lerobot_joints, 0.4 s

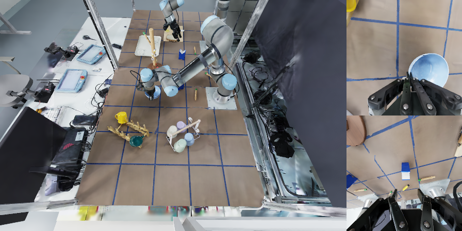R joints 93 -84 99 -78 -81 17, 381 -180 216, -48 14 -86, -28 -96 0, 64. L joints -67 -113 -98 -62 81 23, 604 450 94, -1 -16 -99, 4 -99 16, 3. Camera 447 1137 1015, -2 -49 -87, -100 -1 3
{"right_j1.pos": 92.8, "right_j2.pos": -83.6, "right_j3.pos": 98.6, "right_j4.pos": -77.6, "right_j5.pos": -81.3, "right_j6.pos": 16.7, "right_grip.pos": 73, "left_j1.pos": -66.5, "left_j2.pos": -113.0, "left_j3.pos": -98.0, "left_j4.pos": -62.2, "left_j5.pos": 81.2, "left_j6.pos": 22.8, "left_grip.pos": 4}

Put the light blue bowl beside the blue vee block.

{"right_j1.pos": 92.8, "right_j2.pos": -83.6, "right_j3.pos": 98.6, "right_j4.pos": -77.6, "right_j5.pos": -81.3, "right_j6.pos": 16.7, "right_grip.pos": 73, "left_j1.pos": -66.5, "left_j2.pos": -112.4, "left_j3.pos": -97.7, "left_j4.pos": -62.8, "left_j5.pos": 81.2, "left_j6.pos": 22.8, "left_grip.pos": 0}
